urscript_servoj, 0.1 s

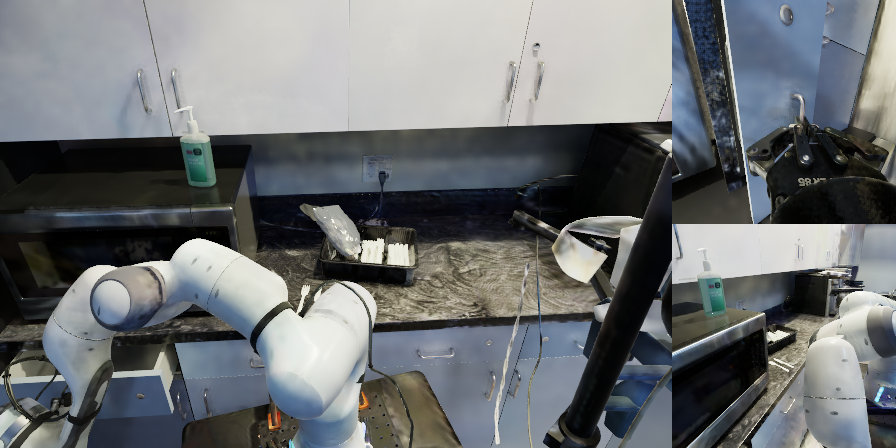R joints 50 73 32 -83 -100 100 52, 352 575 -130, 81 -19 -56, -55 9 -83, 8. Camera -465 112 818, 83 -23 -50, -26 -96 0
servoj([0.8760, 1.2694, 0.5524, -1.4455, -1.7434, 1.7534, 0.9106])
rq_move(230)

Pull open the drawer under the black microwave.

servoj([0.9793, 1.2619, 0.5927, -1.4710, -1.6863, 1.6939, 0.9882])
rq_move(255)
